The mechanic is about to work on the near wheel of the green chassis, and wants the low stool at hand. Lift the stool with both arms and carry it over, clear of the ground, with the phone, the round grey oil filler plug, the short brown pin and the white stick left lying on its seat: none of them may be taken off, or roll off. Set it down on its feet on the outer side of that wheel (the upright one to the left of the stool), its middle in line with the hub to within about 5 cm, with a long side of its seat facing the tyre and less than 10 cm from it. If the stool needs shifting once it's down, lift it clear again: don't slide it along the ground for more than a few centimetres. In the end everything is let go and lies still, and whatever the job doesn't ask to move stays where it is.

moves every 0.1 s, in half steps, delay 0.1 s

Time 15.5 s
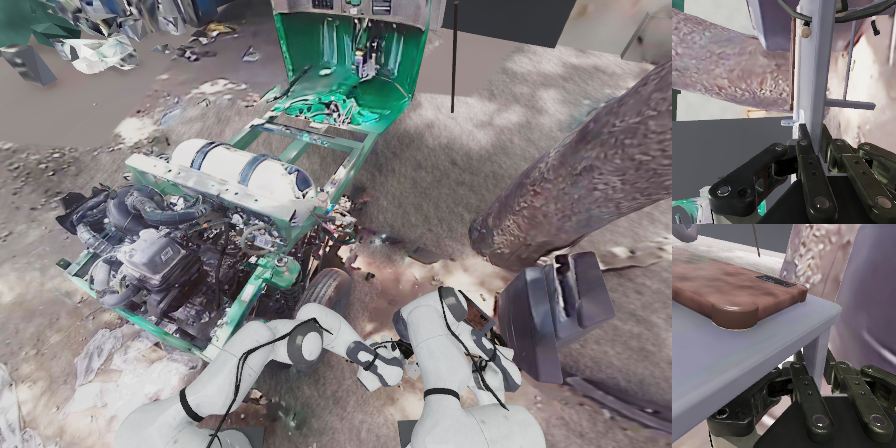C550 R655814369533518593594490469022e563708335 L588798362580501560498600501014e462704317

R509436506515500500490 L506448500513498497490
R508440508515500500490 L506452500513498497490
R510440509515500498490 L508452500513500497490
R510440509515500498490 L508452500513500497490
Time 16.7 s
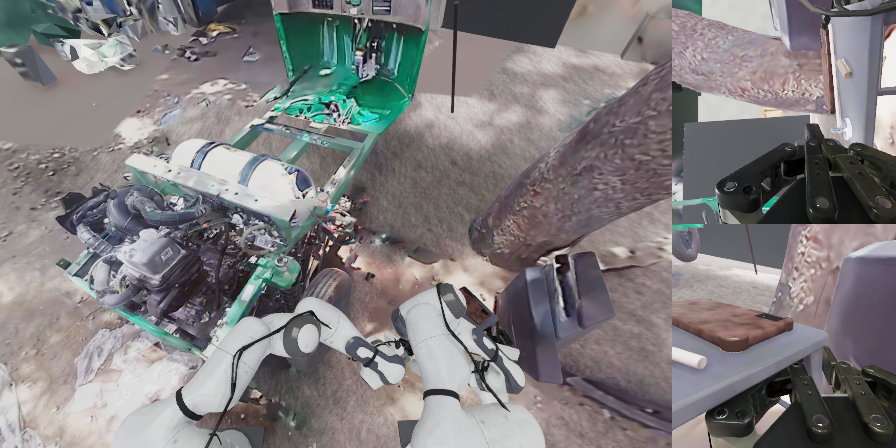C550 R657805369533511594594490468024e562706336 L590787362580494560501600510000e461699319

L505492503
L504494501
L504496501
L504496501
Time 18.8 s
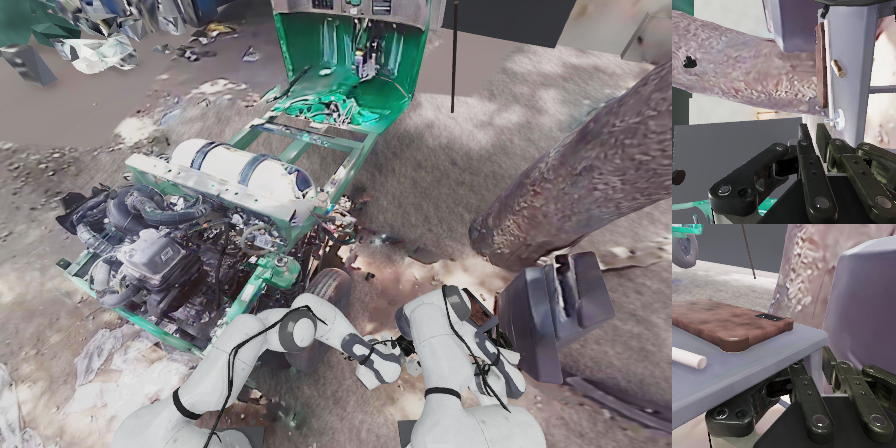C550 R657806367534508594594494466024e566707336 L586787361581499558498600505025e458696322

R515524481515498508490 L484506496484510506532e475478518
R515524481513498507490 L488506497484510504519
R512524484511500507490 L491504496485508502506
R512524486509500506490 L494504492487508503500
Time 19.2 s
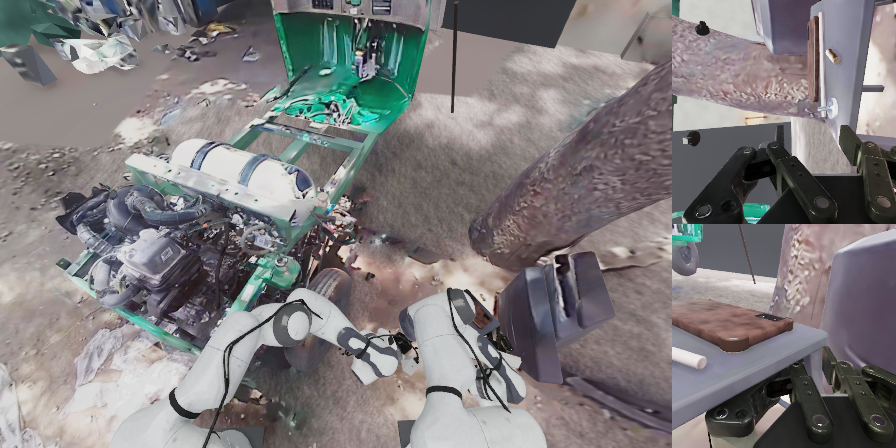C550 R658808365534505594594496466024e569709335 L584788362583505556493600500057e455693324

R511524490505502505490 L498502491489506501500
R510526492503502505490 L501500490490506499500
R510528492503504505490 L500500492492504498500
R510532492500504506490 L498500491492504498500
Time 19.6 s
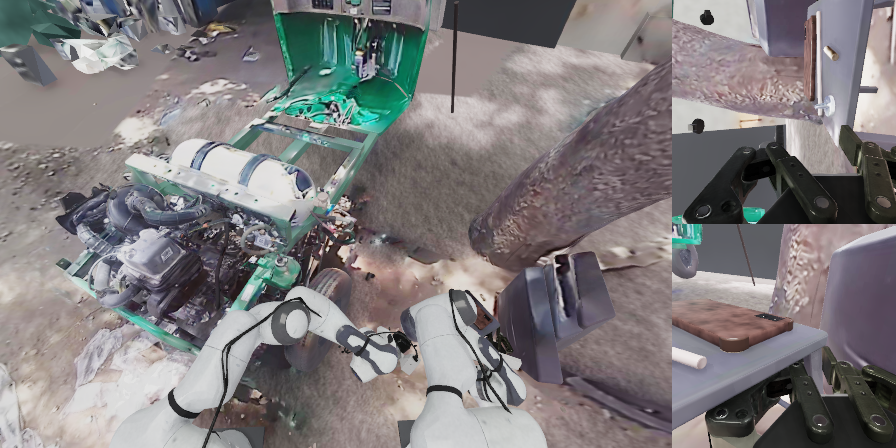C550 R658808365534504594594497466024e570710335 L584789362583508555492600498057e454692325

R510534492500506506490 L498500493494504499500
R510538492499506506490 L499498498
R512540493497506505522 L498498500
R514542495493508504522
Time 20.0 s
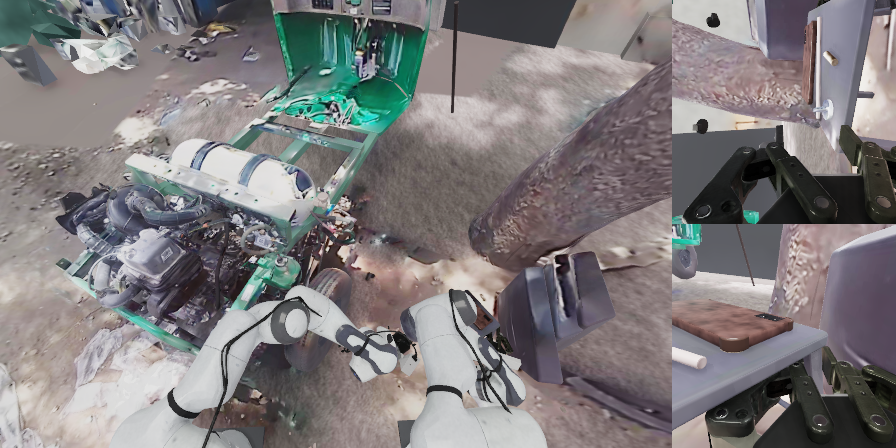C550 R658809365535505594594498465028e570710335 L584788361584509553493600495057e454692325

R517548496485510500522
R516550500480510497514
R513544507477510492500
R511548507474510489500
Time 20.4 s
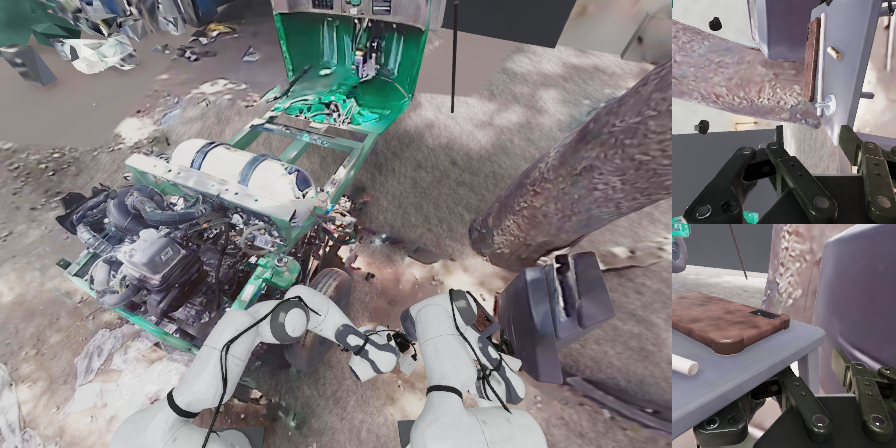C550 R660811364539509592592497461045e569709335 L584789361584509553493600495057e454691325

R509546504474508489500
R507546498476504490500
R504542493482502491500
R502540490484500492500
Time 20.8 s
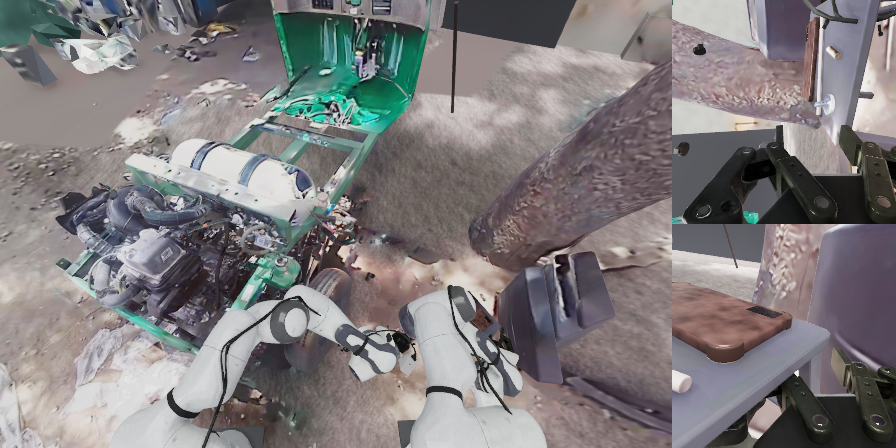C550 R661812366543513589590493458045e568706336 L583789361584509553493600495057e454691325

R501540488485500494500
R501540488485500494500
R501540488485500494500
R501538490487498495500
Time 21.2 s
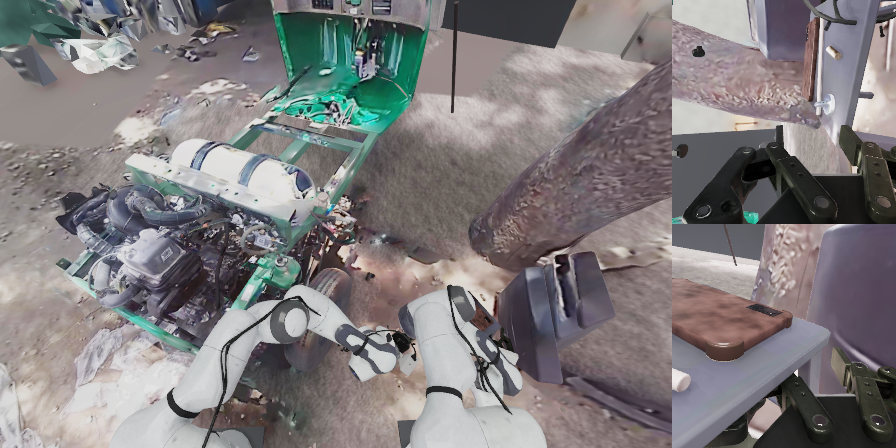C550 R662813366544514589590491457045e568706336 L583789361584509553493600495057e454691325

R498532493490498498500
R497526495494496499500
R497522495
R495518495
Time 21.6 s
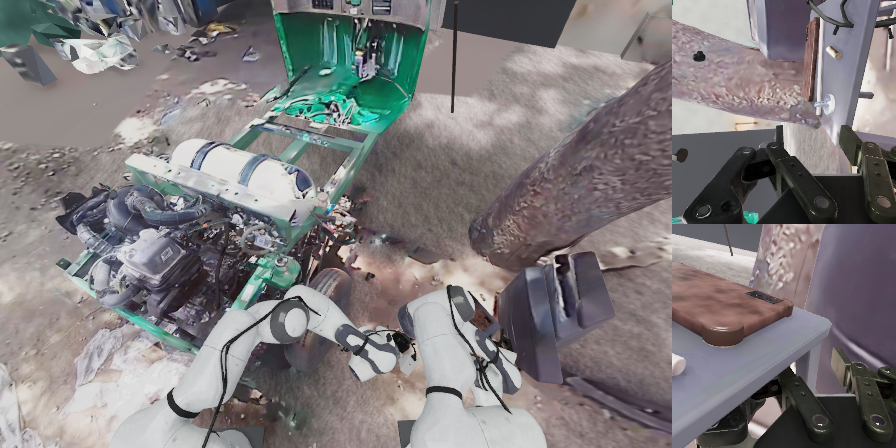C550 R662815366544517588590487457045e568707336 L583789361584509553493600495057e454691325

R497516495
R499508498
hold
R500496502
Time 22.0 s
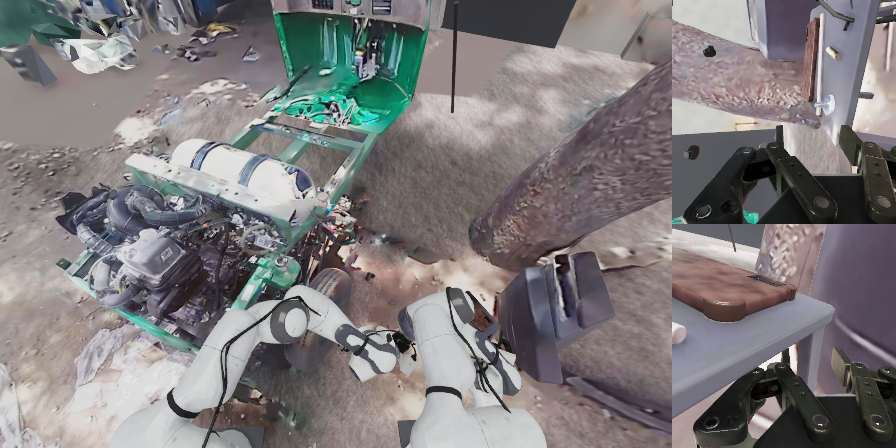C550 R662818365543518588590487459045e568708335 L584789361584509553493600495057e454691325

R501492502
R501492502
R502494500
R500496498
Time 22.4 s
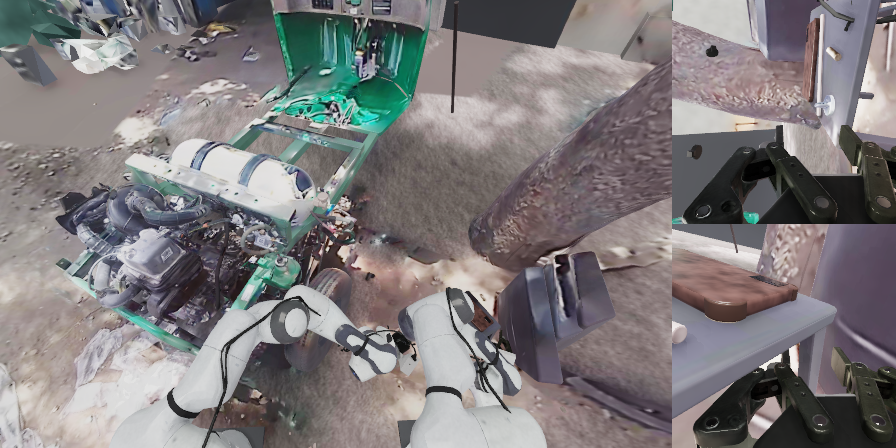C550 R662818365542517589590487459045e568709335 L584789361584509553493600495057e454691325

hold
hold
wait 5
R500498498 L503514505
R500498500500502502500 L504526507
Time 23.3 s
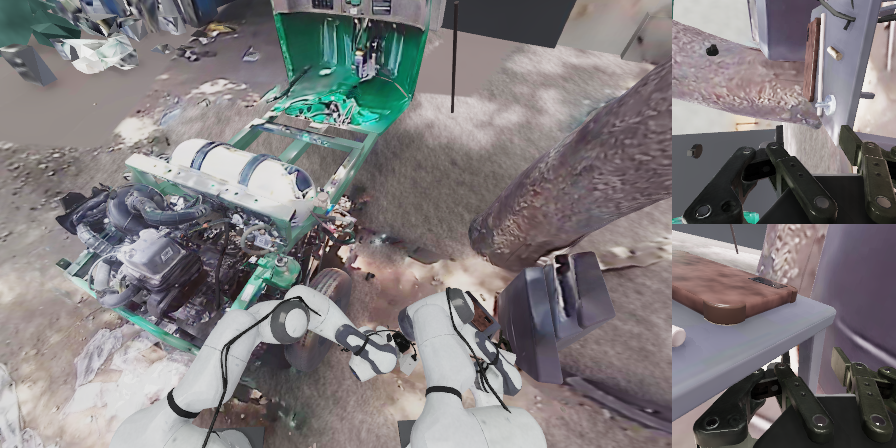C550 R662817365542517589590487459045e568709335 L584789361584508553493600495057e455692325

L513548514
L522568518
R500498502500504500500 L539574526500502500500
R499498504 L551578534
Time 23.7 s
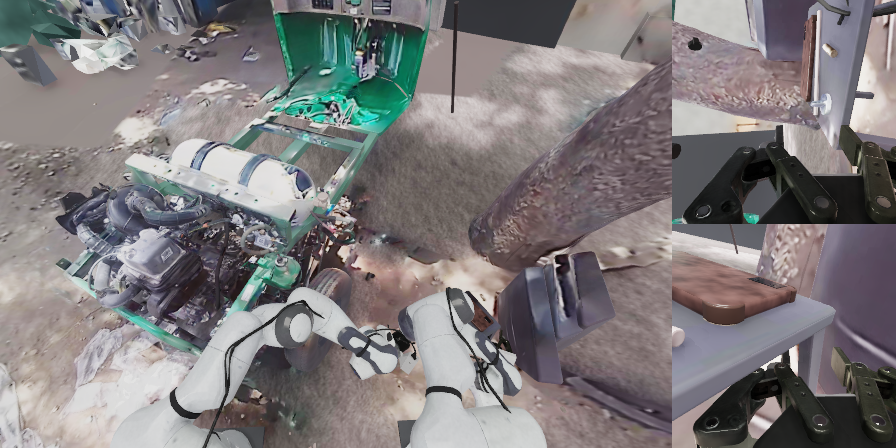C550 R662817365542517589591488459045e568709335 L586793363585507552494600496057e458695322

R499498504 L552564538
R499498506 L548552537e553576435
R499498506500506500494 L533542531497496503482e540556448
R500500500500500500500 L500500500500500500500
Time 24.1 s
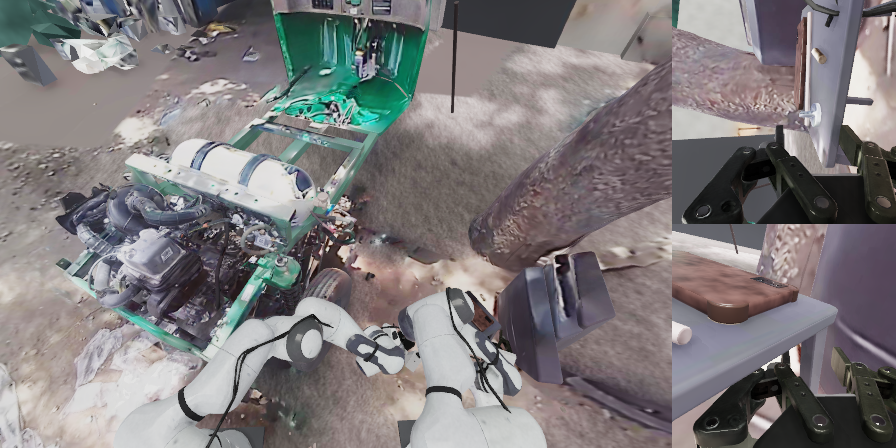C550 R661818365542518589591488459045e568709335 L591796365586506551494600497057e463701317

L500500500
R500500500500500500506 L502488499500498498515
R500500500500500500506 L504488499500498498518
R500500500500500500505 L504488499500498498518
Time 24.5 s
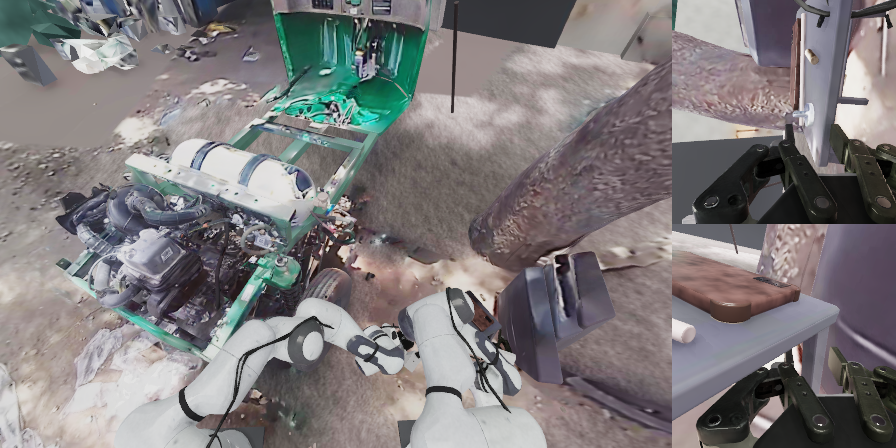C550 R661818365542518589591488459045e568709335 L592797365586506550494600497055e463701317

L500496498498498500506
L497500497
L497500497
L494506499
R502500500 L492512498497496503500
L492518500495496505500
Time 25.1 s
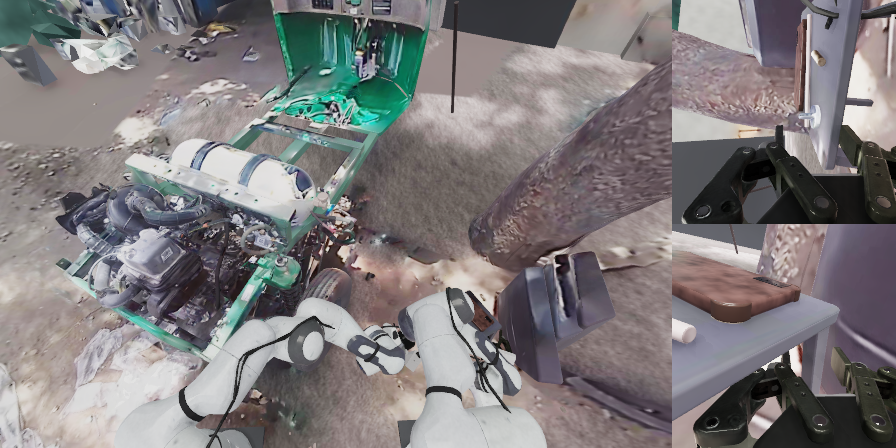C550 R661818365542518589591488459045e568709335 L592796365586506550494600497058e464701317

L489524501494496507500
R502498500 L487530503494494509500
L486530505494494509500
R503498503500502500500 L485532509494494509500
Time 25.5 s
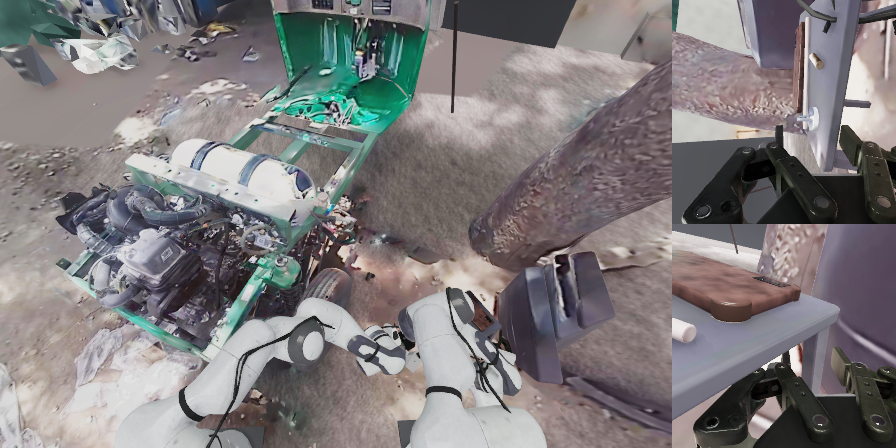C550 R661818365542518589591488459045e568709335 L592797364586508550493600496058e464701317

R503498503 L485536511493494511500
R503498503 L487536511493492511500
R503498503 L488534516494492509500
R503498503 L493532519496492509500
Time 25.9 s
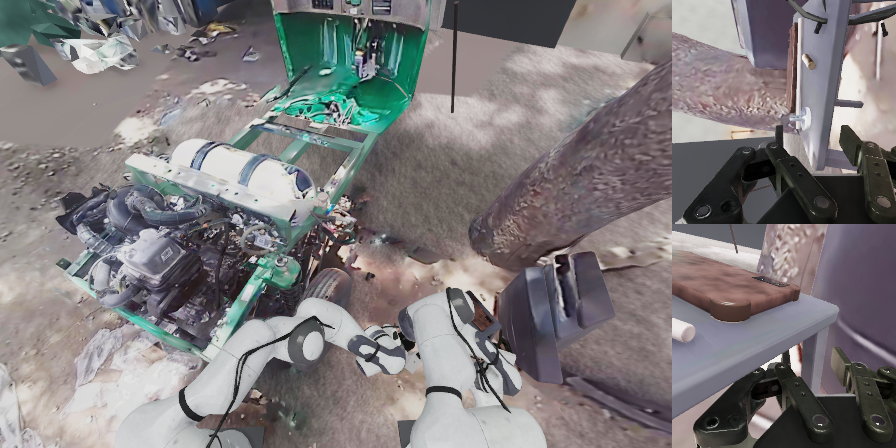C550 R661818365542518589591488459045e568709335 L591799364586511550491599494058e464701317

R503498503500504500500 L499530520496492507500
R503498503 L505528522498492508500
L506528518499494506500
L508528518499494506500
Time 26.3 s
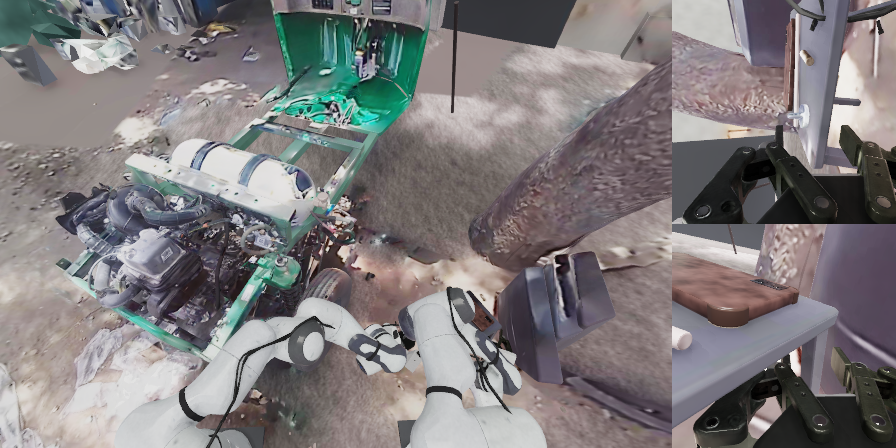C550 R662817366543518588590489458045e568708336 L592799365586512550490599493058e464701316

L510530519497494505500
R500502498 L509530521497494505500
L511530521497492503500
L511530521497492503500
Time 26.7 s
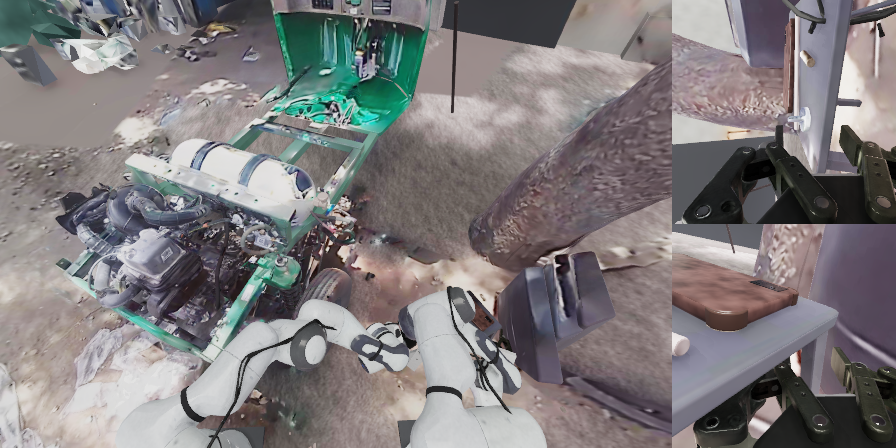C550 R662817366544518588590489458045e568708336 L594799366586512550489599494058e466703315

L508530518497492503500
L504530517497494503500
L502528517495494503500
L498528516495494503500
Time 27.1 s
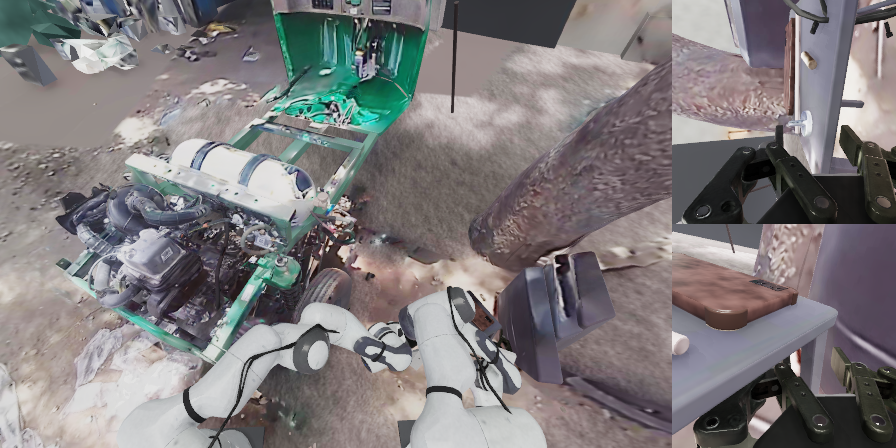C550 R662817366544518588590489458045e568708336 L596800367586512550489599494058e467704313

L496526516497494503500
L495526513497494503500
L495526511497494503500
L493526511497494503500
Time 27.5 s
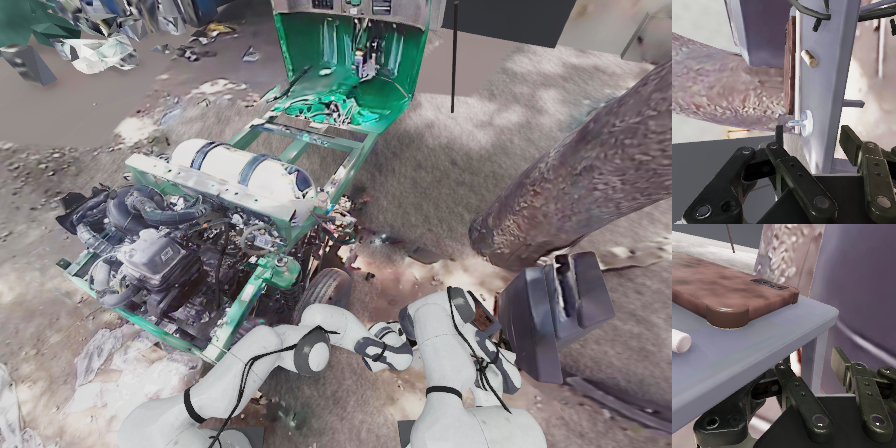C550 R662817366544518588590488458045e568708336 L596801368585513550489599493058e468706312

L495522511497494503500
L498514510
L500506508
L500498506
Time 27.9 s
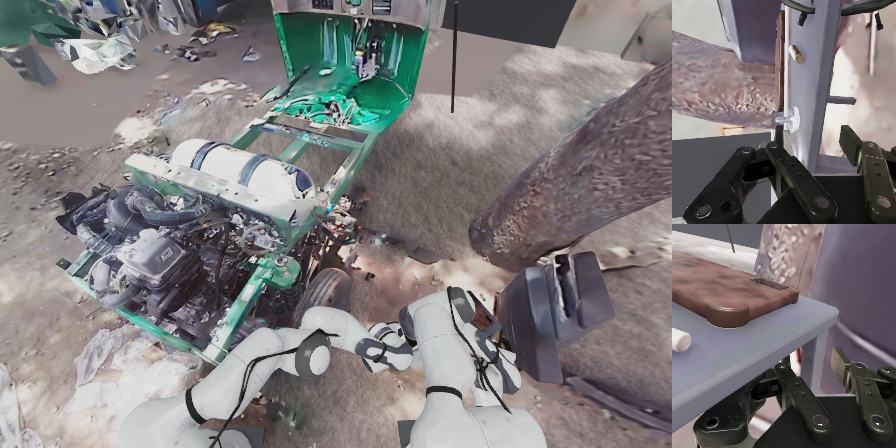C550 R662817366544518588590488458045e568708336 L596804369584515552488599492058e468708311

L501496502
L500496500
hold
hold
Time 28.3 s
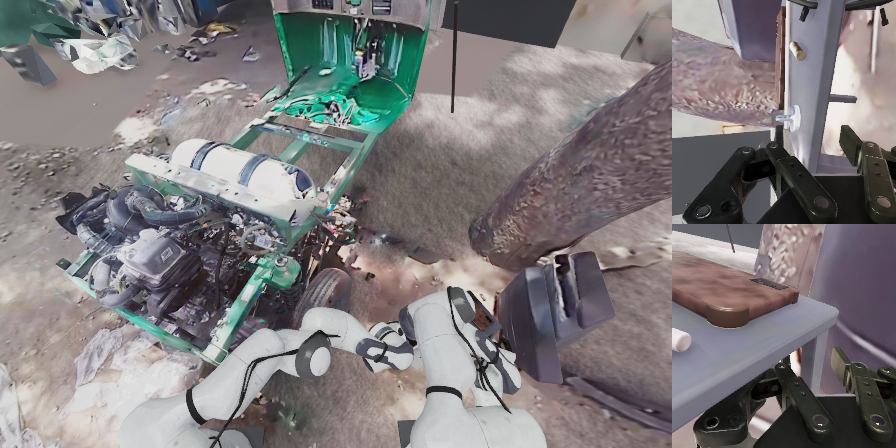C550 R662817366544518588590488458045e568708336 L596803369584514552488599491058e468708310

hold
R502498500500502500495 L499498498502500500482
R500498502500502500495 L499498498502500500482
R500498502500502500495 L499498498502500500482
hold
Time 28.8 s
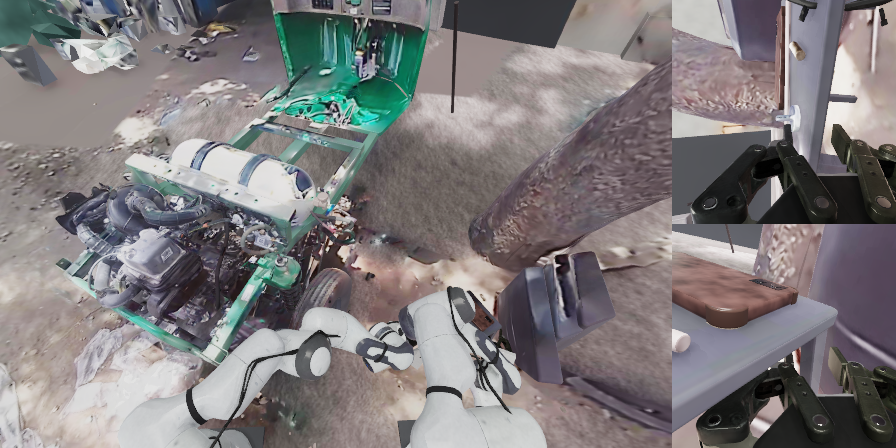C550 R662817366544518588590488457040e568708336 L596803369584515552488599492040e468708310

hold
hold
hold
hold
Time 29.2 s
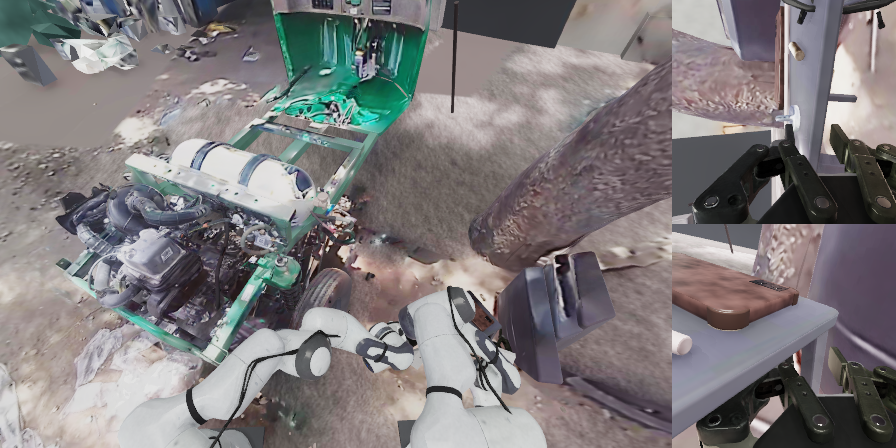C550 R662817366545518588589488457040e568707336 L596803369584515552488599492040e468708310

hold
L498496501
L498496501
R499500498500498500495 L498498501
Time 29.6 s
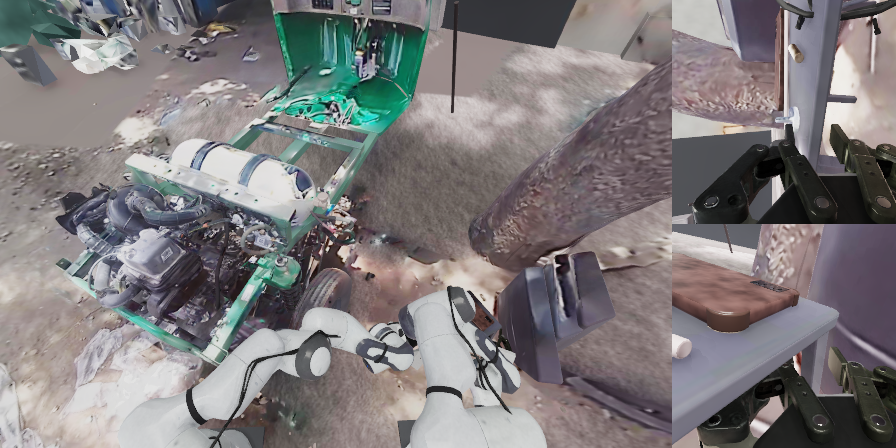C550 R662817366545518588589488457040e568707336 L596803369584514553488599492040e468708310

R500500498500498500495
L497498503500502500495
L497498503
hold
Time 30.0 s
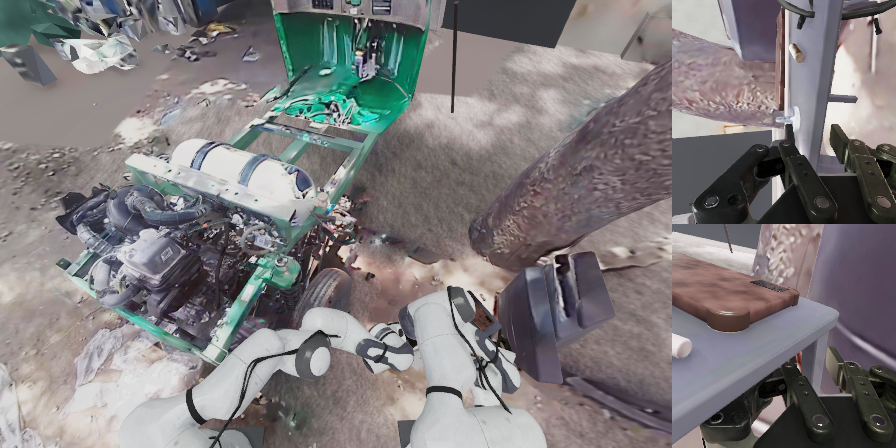C550 R662817366545518588589488457035e568707336 L596803369584514553488599492035e468708310

hold
hold
L501500496
L503502497
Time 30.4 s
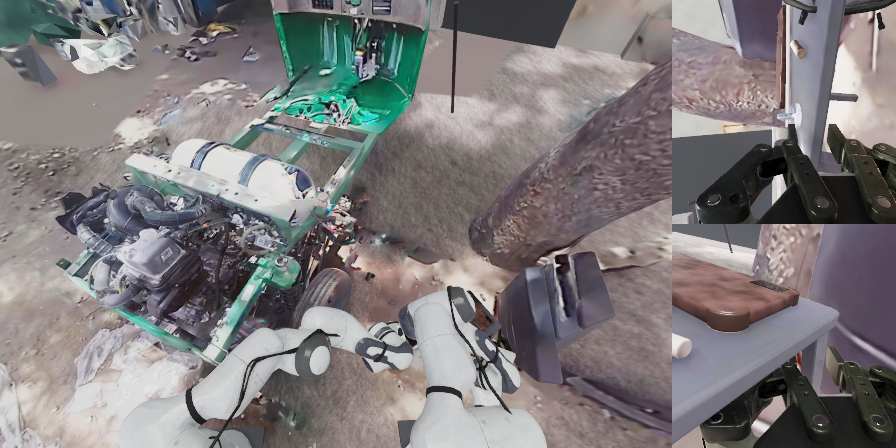C550 R662817366545518588589488457035e568707336 L595803369584514553488599492035e468708311

hold
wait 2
R498500500500498500465 L503500497500502500465
R498502500500498500465 L503500497498502500465
R498502500500500500467 L503500497498502500465
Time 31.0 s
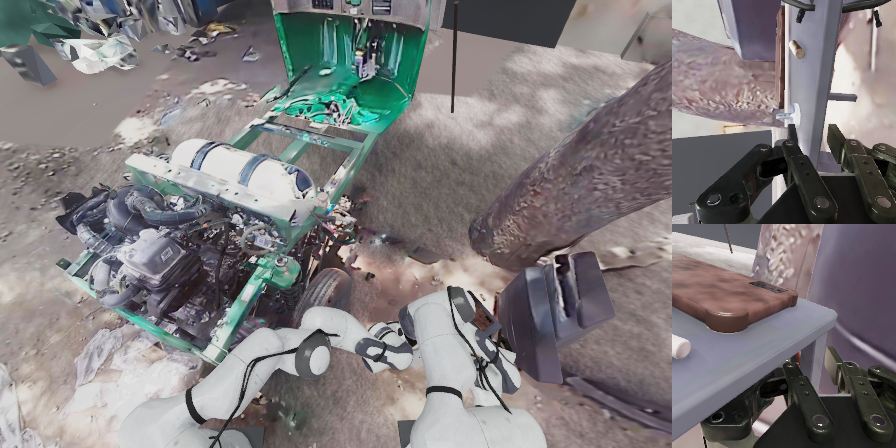C550 R662817366544518588590488457022e568707336 L595803369584514552488599493017e468708311

R500502500500500500478 L502500499498500500481
R500502500500500500478 L499498496498500500484e497494505
R500502500500500500478 L499496496498500500484
L499498496498500500484
L499498496
L499496496
L499496496
L499496496
R500500500 L499494496
R500498500 L499492496500500498490
R500490500502500500490 L499482496503500495490
R500482500 L499474496506500493490
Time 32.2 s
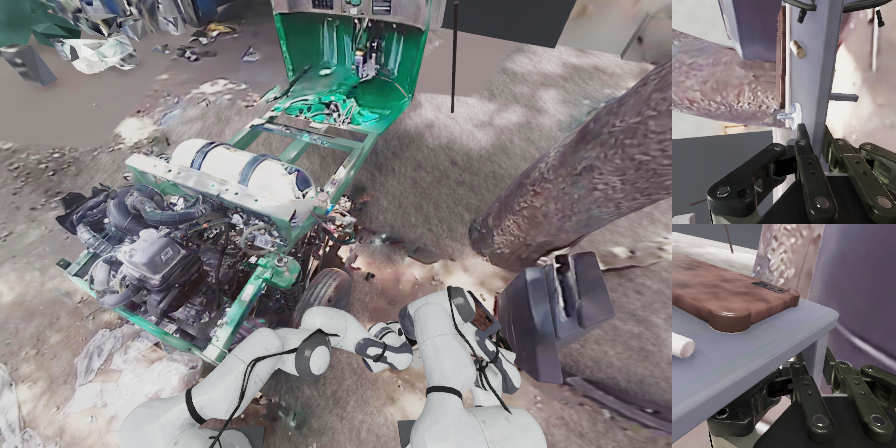C550 R662817366544517588590488457022e568707336 L595803369584514552488599493015e468708311

R500470500504500499490 L499464496509500490490
R502458500506500500490 L500452500514500487490
R503448503508502500490 L503442503516500485490
R505438505510502501490 L504432507518500484490
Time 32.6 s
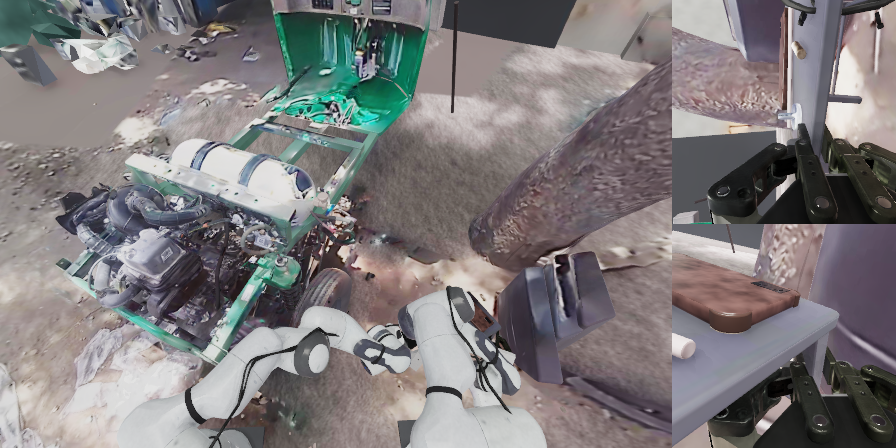C550 R661817365544518588590488458022e567707336 L594802367585509552492600496014e467707312

R508434508513502499490 L507428514518500484490
R510428511513502499490 L508426517518500484490
R511428513513504499490 L511428521516498485490
R513428514513504499490 L513428524516498485490
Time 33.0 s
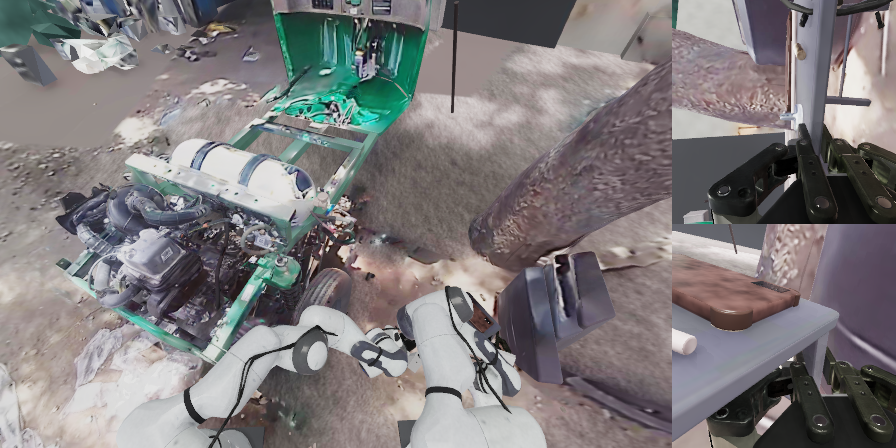C550 R660816364543518589590488459022e567707336 L594801366586505552495600498014e466707313

R515430514513504499490 L512430526516498487490e504474507
R515432514513504499490 L514430526513498489490e505474505
R516434512512506501490 L514432526513496489490
R518434511511506499490 L516434527511496488490
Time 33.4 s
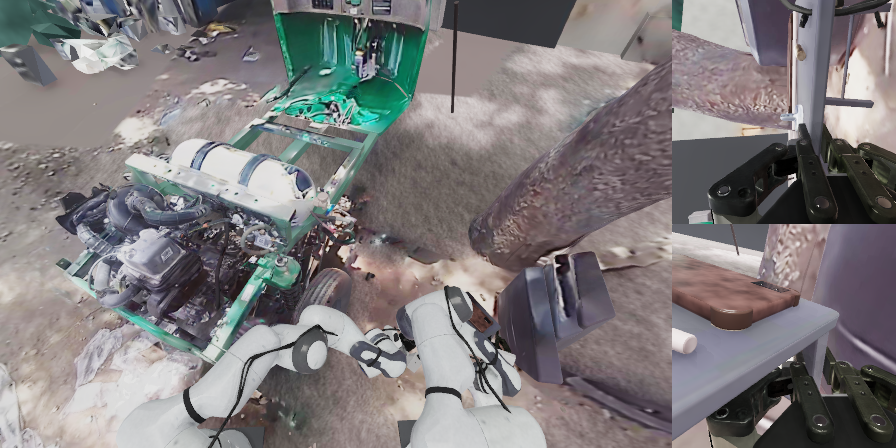C550 R660815365542517589591488459022e566706336 L593800366586504551495600500014e466706313

R518434511511506499490 L516436527511496488490
R516438510511506499490 L514440526511496488490
R513452507508506500490 L513450524509496490490
R507470504506506501490 L508466518506496493490
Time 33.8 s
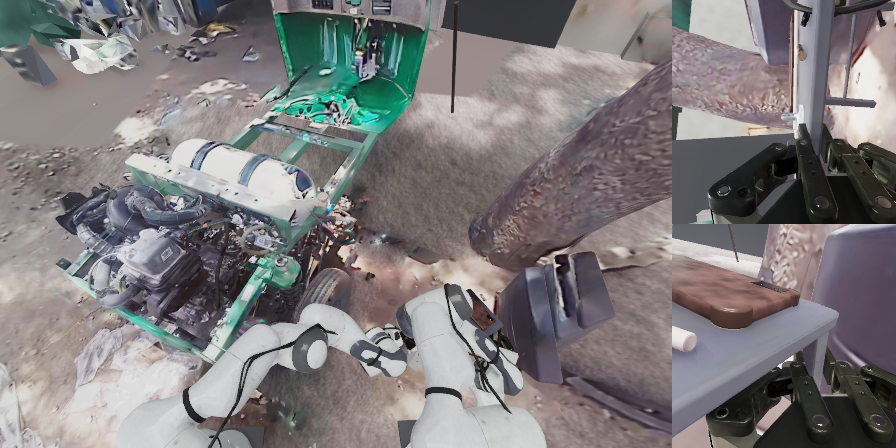C550 R662808366544513589590489458022e566704337 L595793368586498552499600504014e466704314

R502488500 L501484511
L499498504
R496510499 L496506501
R496512499 L498508501
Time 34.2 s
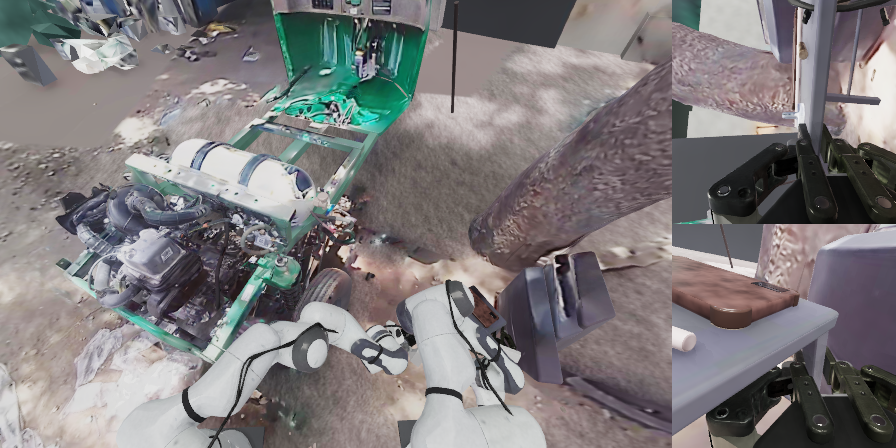C550 R662806366545513588589489456022e566701338 L595791369586497552501600505014e466703314

R498512501 L498508501
R500510502 L500506502
R500508502 L500504502
R501508502
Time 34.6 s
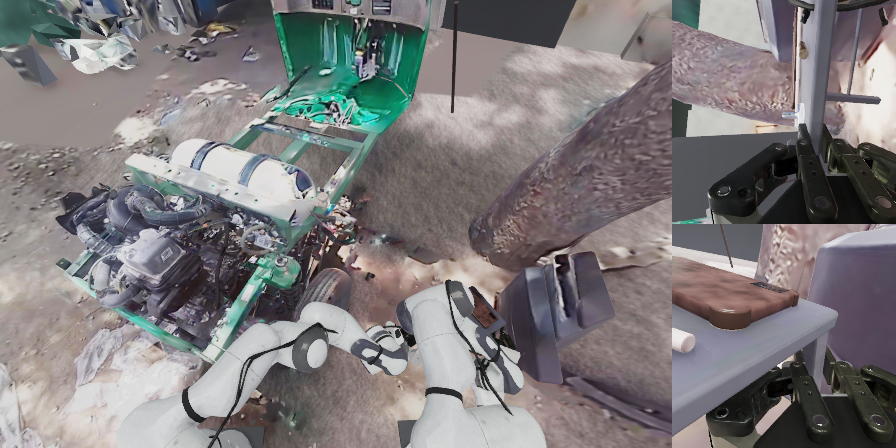C550 R662806366545513588589490456022e566701338 L595792369585497552501600505014e466703314

R501508502
R501506502
R498506501 L498502500
R493504502 L492500498
R485502500500498500490 L484498496
R477500500 L477496492
R465496501500494500490 L464492489500496500490
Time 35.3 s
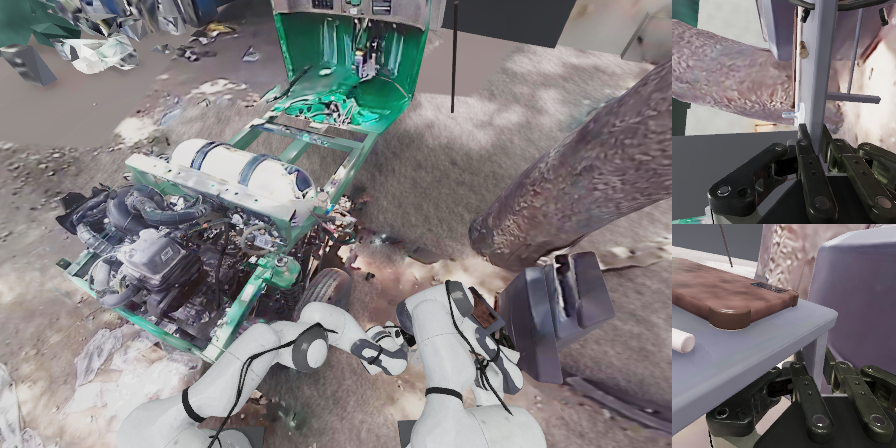C550 R660807366545513588589491456022e565702338 L594793369585497553501600504014e465703315

R452492500500492498490 L454488486
R438488499500492498490 L437484480500496502490
R425486494500490498490 L426480475500496502490
R407486493499488498490e438488499 L409480469500494502490
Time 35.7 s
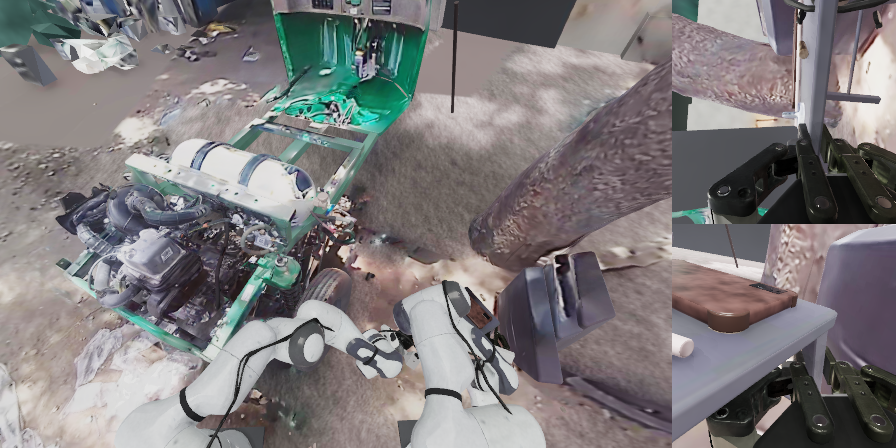C550 R654808366542513590591492458022e562702337 L587794367583497556501600505014e462701318

R394484494499486498490e433484497 L393478465500492502490
R375482495499482498490 L377476457500490502490
R363480494499480496490 L366474452500488502490
R349478495499478496490 L353472444500486502490
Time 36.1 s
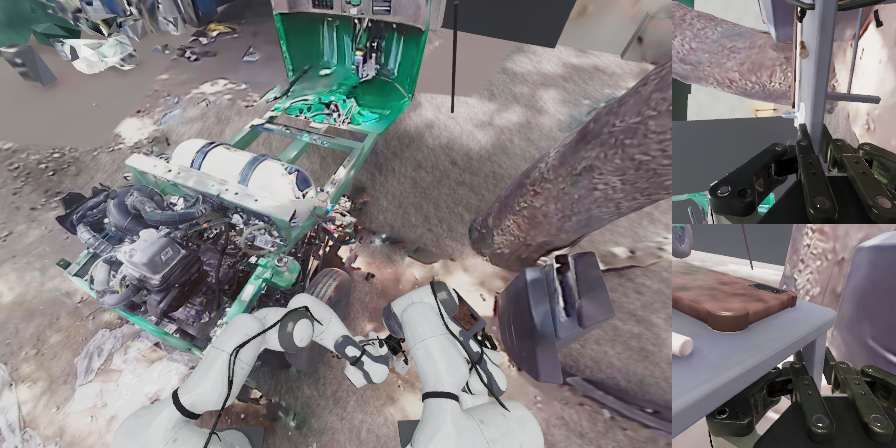C550 R636809366534512593594493467022e552702336 L570795362578497562500600504014e452697325

R342478497497476495490 L346470441500484502490e403454550
R333476499497474495490 L341468435500482502490e400464545
R330472503496472493490 L340466433500480500490
R330470505498470493490e410456479 L344464430502480500490
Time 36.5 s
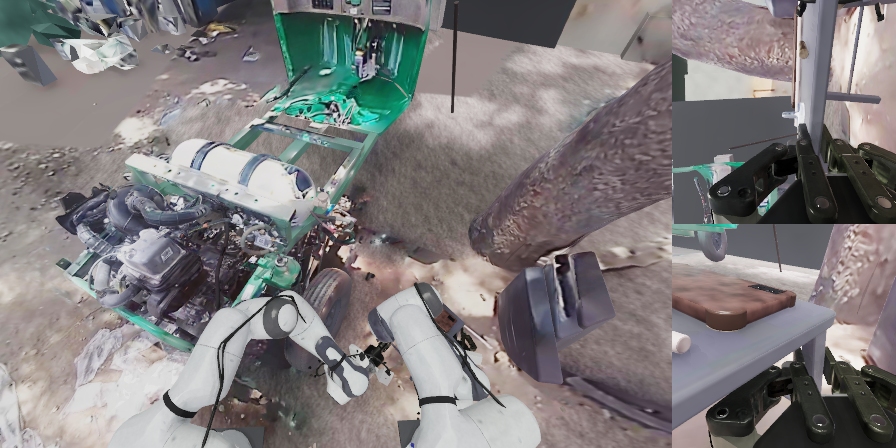C550 R615810367523512597597493478022e542701334 L550795356571498570499600503014e442695330

R332468505498470493490e408458473 L349464427502480500490
R340468505498468491490 L360464426502480500490
R346470507498468491490 L368466426502478500490
R358476506500470492490 L384472428502480499490e434522508
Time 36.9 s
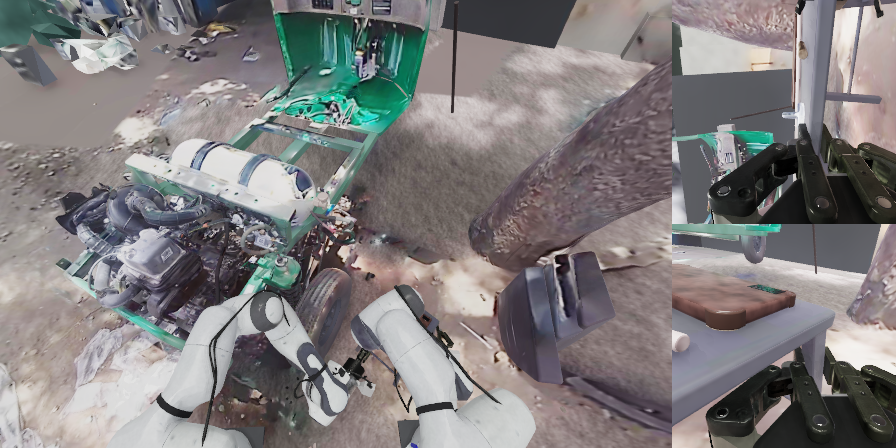C550 R590810369506513599600494495022e529699329 L527795348560499580498600504014e432696332

R370480507500472492490 L396478430500478498490e441532504
R387488505500474492490e444478469 L413486437500480498490
R400494506498476491490e450484469 L426492440500482498490
R416500508500478492490 L441496446502486499490
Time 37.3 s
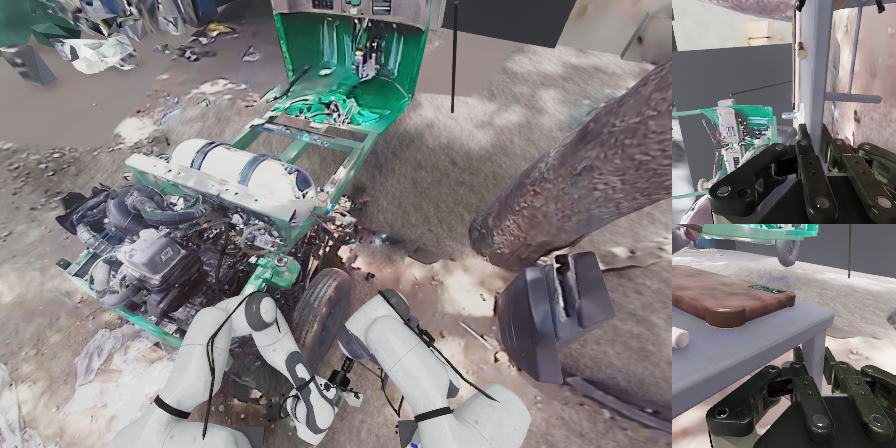C550 R572810371493512599599493508022e520698324 L512795341550499587497600503014e427700332

R426508508500482492490 L450502452502490499490
R443512506500486492490 L463506458502492499490
R453516505500488494490 L472506462
R466516504500490494490e485510484 L485504463500498498490
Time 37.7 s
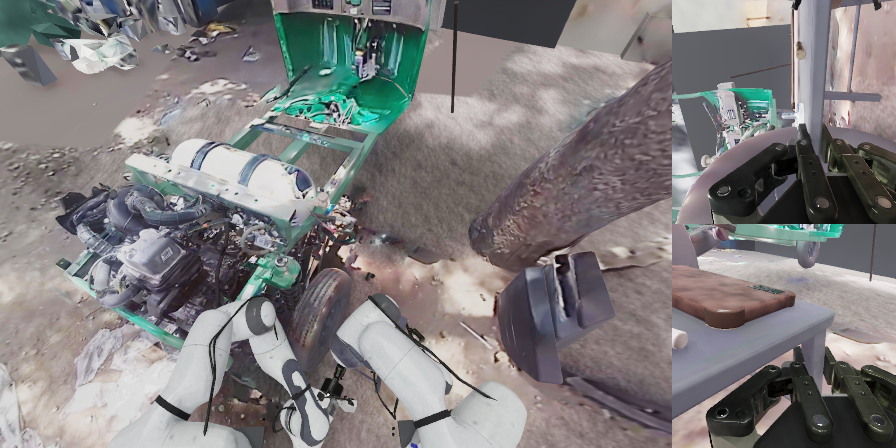C550 R561812371486512598599492515022e515698320 L504798338543498590496600504014e426705331

R472516503499490496490e485514484 L492504465
R483512504499492496490 L500500469
R491506504501494494490 L505494470
R495500505501494494490 L509490473
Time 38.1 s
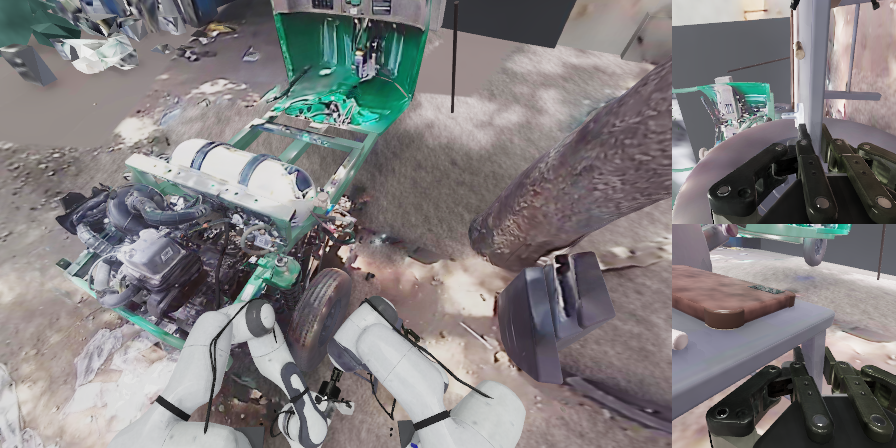C550 R559814371484513598598492517022e514699319 L502800337541499591496600503014e425707330

R499498504501496494490 L511488474503504497490
R499496504501496494490 L513486474503506497490
R499496504501496494490 L513486474503506497490
R499496504501496494490 L513486474503506497490
R501498502501496496490 L512486476501506496490
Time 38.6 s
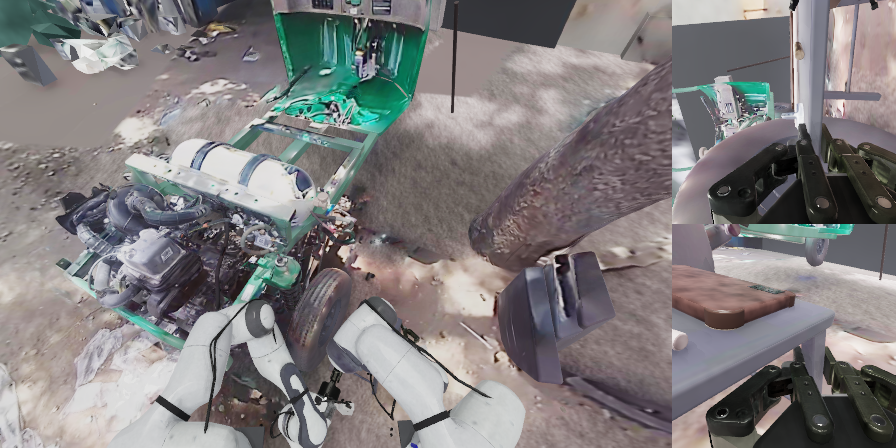C550 R558813372483513598598492518022e514699319 L502800337541499591496600503014e424708330

R503498503 L514486479501506496490
R506500501 L513484481501506496490
R508500502 L513484483501506496490
R508500502 L514484485501506496490
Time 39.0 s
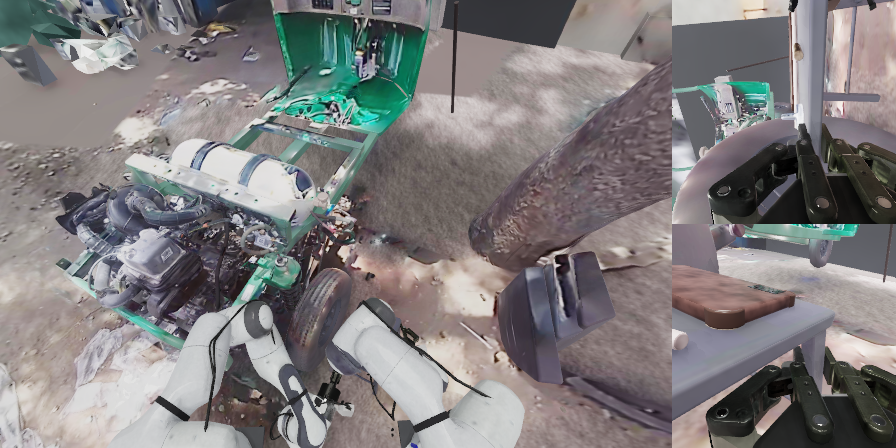C550 R558813372482513598598491519022e513700318 L502800336541499591496600503014e423709330

R508500502 L514484485501506496490
R508502502 L514486485501506496490
R508506502 L514488485501506496490
R508508502 L514490485501506496490
R508512502 L514494485501506496490
R508514502 L514494485501506496490
R508516502 L512496484501506496490
R508518502 L512498484501506496490e515502498
R508518502 L512498484501506496490e517500498
R508520502 L512498486501506496490
